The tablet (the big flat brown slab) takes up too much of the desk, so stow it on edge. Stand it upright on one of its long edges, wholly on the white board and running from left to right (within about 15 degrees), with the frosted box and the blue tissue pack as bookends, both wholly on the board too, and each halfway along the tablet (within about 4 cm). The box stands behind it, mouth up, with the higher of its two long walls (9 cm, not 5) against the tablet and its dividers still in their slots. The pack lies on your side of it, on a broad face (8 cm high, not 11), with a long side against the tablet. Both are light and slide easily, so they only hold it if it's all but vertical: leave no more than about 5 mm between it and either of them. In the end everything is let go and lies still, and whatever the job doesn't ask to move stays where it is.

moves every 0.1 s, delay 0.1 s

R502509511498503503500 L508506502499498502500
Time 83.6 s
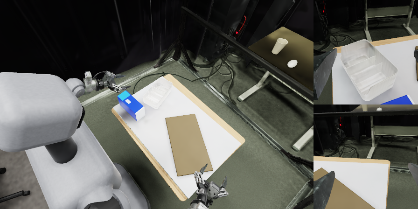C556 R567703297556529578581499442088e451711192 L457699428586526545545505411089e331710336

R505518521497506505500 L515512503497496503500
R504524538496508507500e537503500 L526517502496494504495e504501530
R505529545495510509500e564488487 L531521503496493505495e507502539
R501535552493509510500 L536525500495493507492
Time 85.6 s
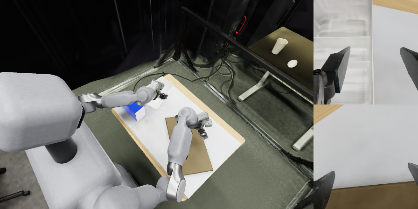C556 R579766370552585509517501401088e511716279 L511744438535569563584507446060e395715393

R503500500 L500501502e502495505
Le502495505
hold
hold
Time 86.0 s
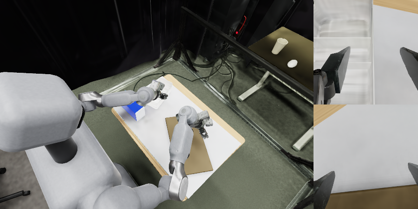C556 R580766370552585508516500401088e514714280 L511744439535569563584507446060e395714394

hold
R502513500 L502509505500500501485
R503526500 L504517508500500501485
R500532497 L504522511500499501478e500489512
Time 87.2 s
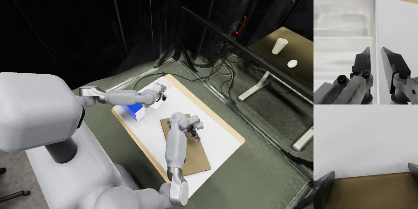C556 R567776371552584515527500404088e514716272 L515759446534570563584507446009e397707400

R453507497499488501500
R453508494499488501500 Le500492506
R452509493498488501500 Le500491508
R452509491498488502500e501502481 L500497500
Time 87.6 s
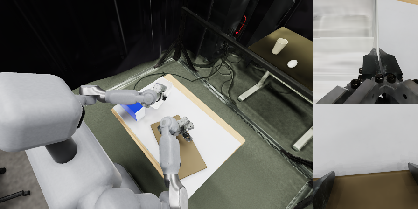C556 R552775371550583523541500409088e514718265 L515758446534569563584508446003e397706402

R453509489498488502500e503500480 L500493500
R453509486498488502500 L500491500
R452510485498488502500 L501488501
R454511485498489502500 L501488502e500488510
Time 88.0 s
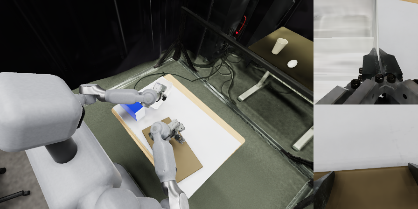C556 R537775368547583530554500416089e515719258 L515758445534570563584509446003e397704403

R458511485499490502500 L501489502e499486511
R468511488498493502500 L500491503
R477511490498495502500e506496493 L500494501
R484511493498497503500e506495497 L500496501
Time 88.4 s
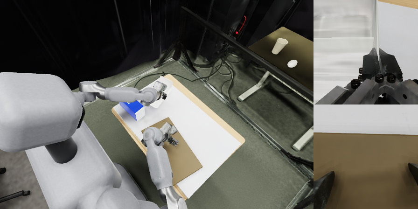C556 R527775365544583535563499422089e514719252 L515755445534570563584508446003e397702405

R488511494498498503500 L500496501
R490511495498499503500 L500497501
R490511495498499502500 L500497501
R490511495498499502500 L500497501
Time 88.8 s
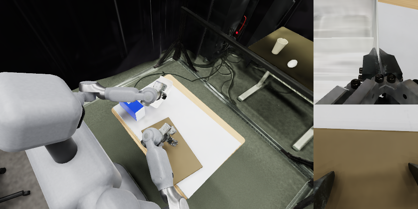C556 R526775365543583535564500423089e516718252 L515754445534570563584508446003e397702405

R490511495498499503500 L500498501
R490511495498499503500
R490511495498499503500
R490511495498499503500
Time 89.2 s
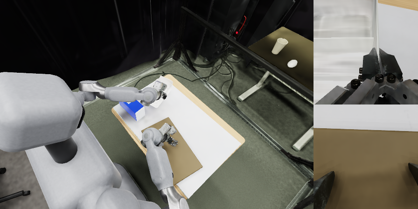C556 R526775365544583535564500423089e516717252 L515754446534570563584508446003e397701405

R490511495498499503500
R490511495498499503500
R490511495498499503500
R490511495498499503500
R496494499500495501500
R503477502501491500500
R510477506503486499493
R513482510504484498493
R514494505502483498488e532464482
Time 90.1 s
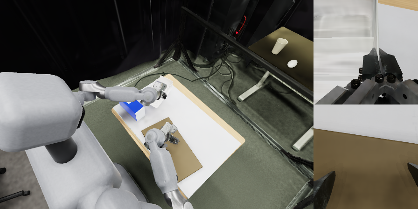C556 R526769367536582543575502434086e522712248 L515754446534570563584508446003e397701405

R512497506503482499491e534459484
R517498504502482497488
R516500504501482497491
R513500505502482499488
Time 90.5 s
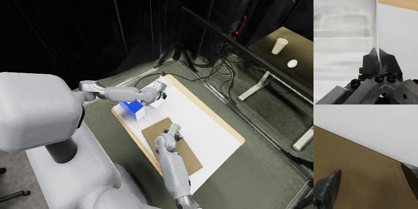C556 R530768370524580555590503457072e532699241 L515754446534570563584508446003e397701405

R515500505502482499492e521463493
R516501504502482498488e522461498
R518500505502482497492
R516501504502483498488
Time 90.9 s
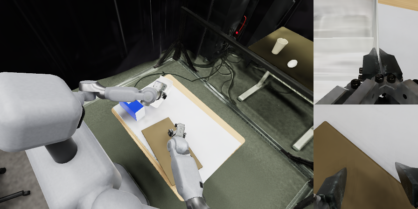C556 R533768374507577563599504483059e539687238 L515754446534570563584508446003e397701405

R516501505502483498491
R516501506502482498488e511477510
R516501506502482499491e510478514
R517501506502482498488
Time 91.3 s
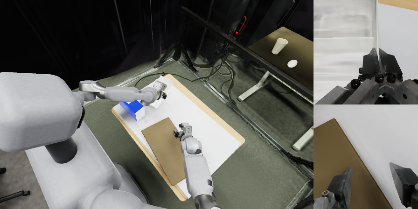C556 R537768377490575566599503511046e543679241 L515754446534570563584508446003e397701405

R515501507502483498492
R513503507502483498489
R513504507502484498493
R510515504501487499495
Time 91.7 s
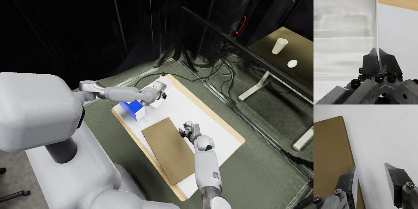C556 R541769380472572564592501539032e545676249 L515754446534570563584508446003e397701405

R507525503501490499500
R498525497500493499500
R492521492499496500500
R485511489
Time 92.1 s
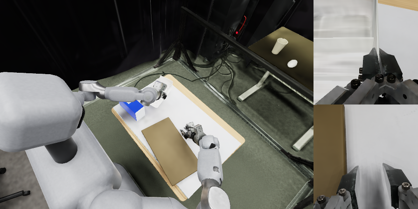C556 R542775380467572562588499548030e545677254 L515754446534570563584508446003e397701405

R482505487500498500500
R477502484500496500500e498505483
R472504480499495501500e497506482
R469504478499495502500
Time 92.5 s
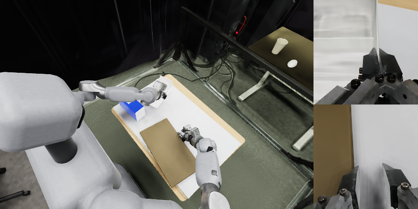C556 R536776376465571561586498551029e544678250 L515754446534570563584508446003e397701405

R468503478499494501500
R469503478499494500500
R469503478499494501500
R480504484499496501500
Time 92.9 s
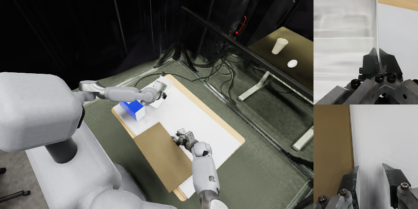C556 R525776368460571558582498558029e544678244 L515754446534570563584508446003e397701405

R490504492
R496503496
R497503497
R497503497
R497503497
R497503497
R497503498
R498503498
R498502498
R498502498
R498502498
R499502498
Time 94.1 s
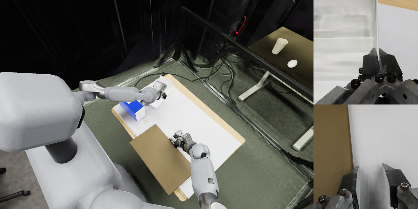C556 R523776367459571557581499559029e544677242 L515754446534570563584508446003e397701405

R499502498
R499502499
R499502499
R499502498e498504498
R499502498e498504498
R499502499
R499502499
R499502498
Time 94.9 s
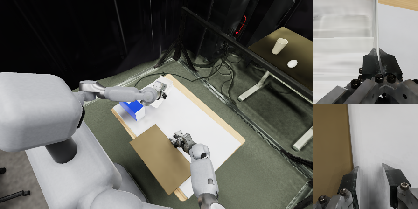C556 R522776367459571557581499559029e544678241 L515754446534570563584508446003e397701405

R505490496501500497500 L500499495500505500499
R510477493504500494500 L501499490500510500499
R509467487509500489500 L501500485500515500499
R506463483512500486500 L502501480500518500499
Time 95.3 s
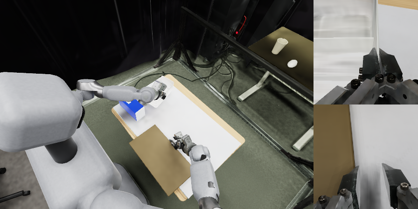C556 R525771362465572560580489559029e543675233 L516753442542569558576508436003e392698407

R490474474513500486500 L501501479500519500499e478478512
R481485469513500485500 L502500478500519501499e481475513
R472493462512499486506 L502498480501519501499
R472493463512499487506e478493453 L503498480500520500499
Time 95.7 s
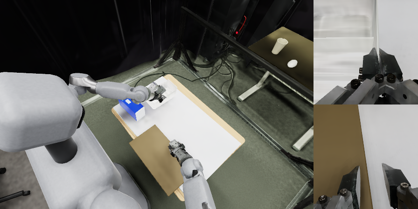C556 R521765352479567571575464556030e539669217 L517753435555570546559508419003e385691411

R474494463512500487506e477493458 L501500480500519500499
R475494464512500487500 L501499481501519500499
R474495463511500487500 L502499479500519500499e493475509
R474496462511500486500 L501500480500519501499e495474510
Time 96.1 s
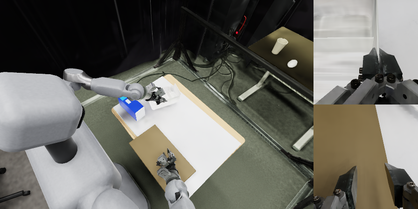C556 R512762338492557582563439548036e531666202 L519753425566570529534507406003e379685413

R475497461511500487505 L501499482501519500499
R476499461511500487505 L501500482500519500499
R477500461511500486506 L500501480500518501499
R476501460510500487500 L500500480501518500499
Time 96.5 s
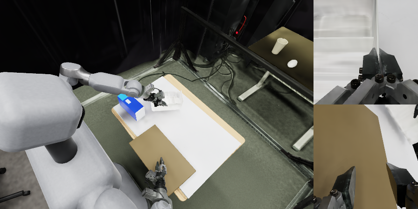C556 R502759324502542591547419536040e526663195 L519753415571570509505507400003e377677416

R477502460510501487500 L500500477500519500499
R478501461510501486500 L498502477500518500499e506488505
R479507468510500486500e491526499 L499502477501518500499e508489505
R482513474511499486500e490534502 L498502474501519500499
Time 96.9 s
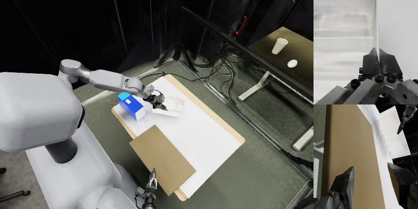C556 R493757309510525596528407522043e524669195 L519753404571570489478508403003e379673418

R491524488511500485500 L499502473500519500499
R495534499510500485500 L500502472500519500499
R499531506510499487500 L500502473500519500499
R501527506508499490500 L500501473500519500499
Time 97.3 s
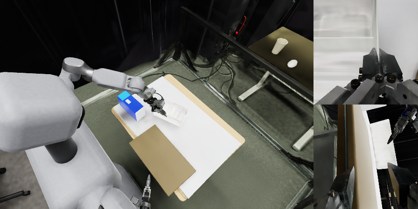C556 R488766304513508599509401507043e520685198 L518754392565570470452508413003e383671419

R504518505505500493500e484525503 L500502474500518500499
R504510505504501495500e485515497 L500502474500518500499
R506503502502502497500 L500507482500514500499
R505500502 L501511491500510500499e515509498
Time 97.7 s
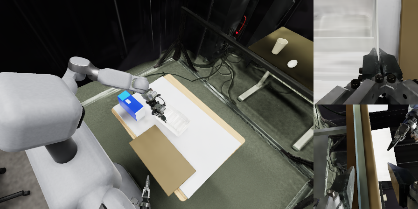C556 R487772305513501599500400501043e514695200 L517755379554569453429508430003e391671419

R505498503 L500513498500506501499e511510497
R505498503 L502511499500504500499
R505498503e495499494 L502505500
R505497503e495499494 L501503500
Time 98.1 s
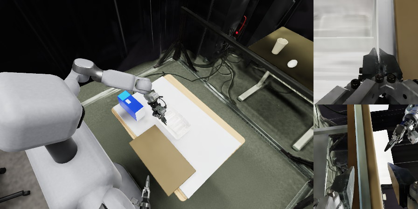C556 R487772305512501599499400501043e514696200 L517758379551570450424509435003e395673419

R505499501 L500502499
R502500500 L500502499
L500502499
L500502499
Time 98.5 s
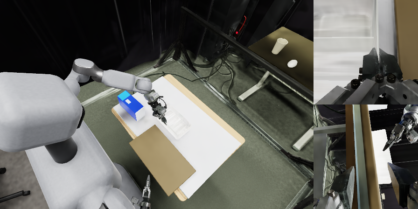C556 R488772305513500599499400500043e513695199 L517758379551570450424509435003e395673419

L499502499
L499502499
L499501499
hold
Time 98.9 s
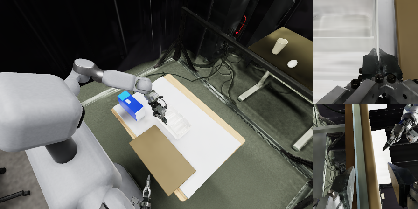C556 R488772305513500599499400500043e513695199 L517759379551570450424509435003e395674419

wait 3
L499501499499500501529
L499501499499500501529
L501499501500500500523
L502498502500500499507
L502498501
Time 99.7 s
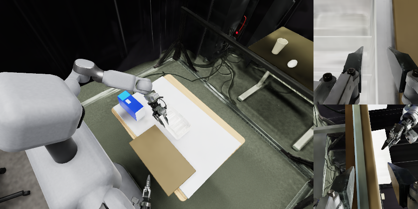C556 R488772305513500599499400500043e513696199 L516759378550570449424507435029e395674419

L501499501
hold
R500500512 L498487504
R501500523 L495474508
R502496532 L485463515501499500506
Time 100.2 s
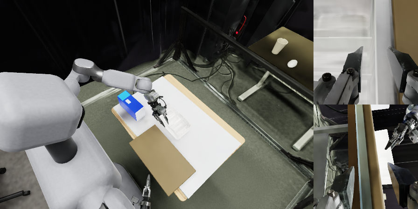C556 R488773307513501599499400501043e513696200 L516757379550570449424507435030e393672419

R504496533 L477459518500499500506
R504496532501500500493e496509505 L464471521499498500519
R504496531501500500493e495510504 L456484523500497500516e453493494
R504497524501501500492 L449492522499497501525e450495491
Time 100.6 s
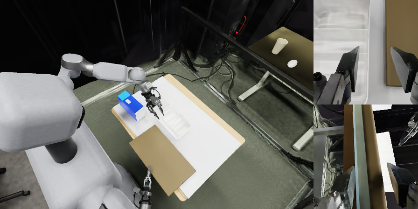C556 R489773320513501599499400501040e513699203 L505744388551570450426507433042e381665419

R502498518501500500495 L450491521499498501518
R502498510501500500463 L451492522499498501525
R502498504501500500465 L451492523499497501517
R501499501500500500476 L451495526499497501520
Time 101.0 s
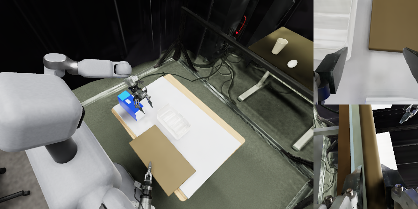C556 R490772325513500599499400500019e512702204 L484741398552570451428505431070e363662415

R500499501500500500485 L452497528499498500513
R501500501500500500484e495501496 L456502532500499500510
R501500501500500500484e495501496 L457506535500498501505
L465507531e487501492
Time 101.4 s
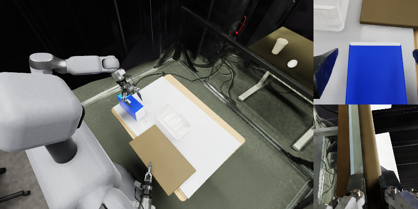C556 R490772326513500599499400500016e511702204 L464740411553570451429504429088e351657410

L470508527e491503494
L482505518
L488503512
L495501505
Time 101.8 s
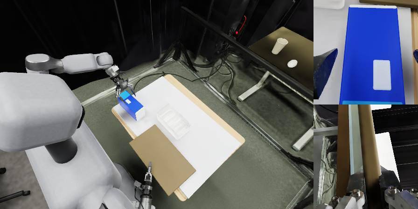C556 R490772326513500599499400500016e511702203 L456742418553570452430503429088e348657408

L498500502
hold
hold
R501491500497500504490 L501505499
R501483501494500508490 L503510497500502500500
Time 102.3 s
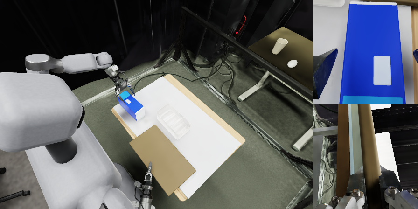C556 R490772326513501599500400501016e511700202 L456742419553570452430503428088e348658409

R503474502491500512490 L503514497
R505469504489500515490 L502515496
R507465505488500516490 L500515499
R508465506487500516490 L500515499
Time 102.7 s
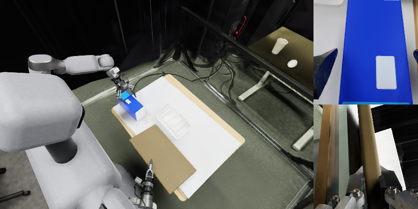C556 R491763327511517598518403515016e517687197 L457747418552570451429504429088e350659409

R511465508487500515490 L499515499
R512466509488500515490 L498515499
R514467510488500515490 L499513499
R516468512488500515490 L499510499
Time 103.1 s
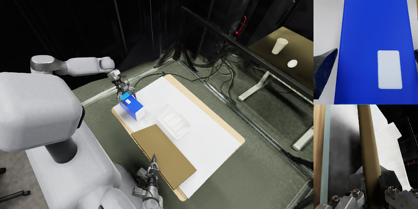C556 R496751331505537593540414532016e522670193 L457752418552570451429504429088e351660410

R518470513488499514490 L499506499500500500473
R519471515489499514490 L499504499500500500473
R521473516489499513490 L499502499500500500479
R523474518489500513490 L498503499500500501489
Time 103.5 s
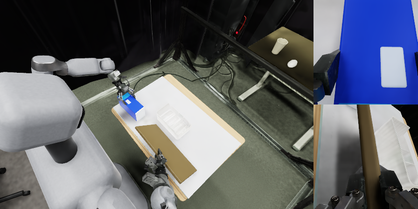C556 R503741336492555583560436548016e523660192 L457753418553569451429504429072e351661410

R525475520488500513490 L498503499500500501489
R527475522489500514490 L498503500500500501490
R527475526489500514490e515531525 L498496499
R526476530489500513490e519538535 L498489499
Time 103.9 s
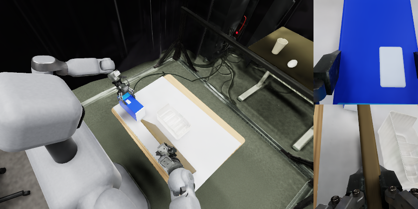C556 R510735341480566572571459557016e527663197 L457753418553570451429504429071e351661410

R520476541491500514490 L494485495
R515476551491500514490 L492483493
R504480561493499512490 L491487491
R496485566495499510490 L493491492
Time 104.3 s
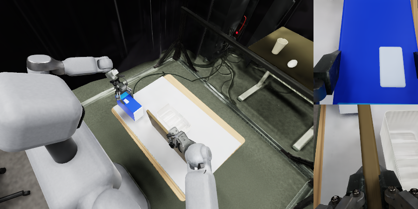C556 R515729358464572559577488563016e536678220 L453748415552570451429503429071e347658408

R489491557495499508490 L496494494
R490493547496499506490 L498496496
R494494531498499503490 L499497497
R497495520e506491521 L500498498
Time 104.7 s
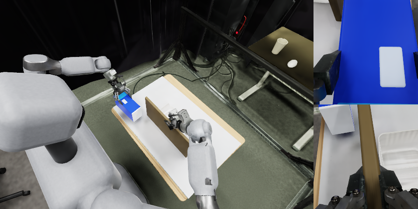C556 R511728374456572554577499564016e541683241 L452747414552570451429503429071e345657407

R500496509e505490509
R501496504
R501496503
R500496503
